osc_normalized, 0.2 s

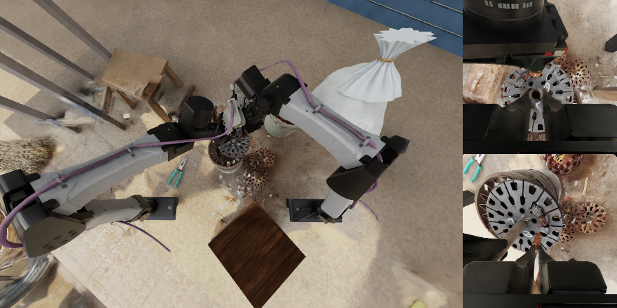R 310 -38 381, 8 35 -93, 48 -83 -27, 4. L 292 3 404, 26 -81 -53, -95 -31 0, 15. Camera 97 12 884, 24 0 -97, 1 -100 0

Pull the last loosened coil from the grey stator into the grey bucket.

[0.004, 0.000, 0.004, 0.000, 0.000, 0.000, 1.00, 0.000, 0.000, 0.000, 0.000, 0.000, 0.000, 1.00]
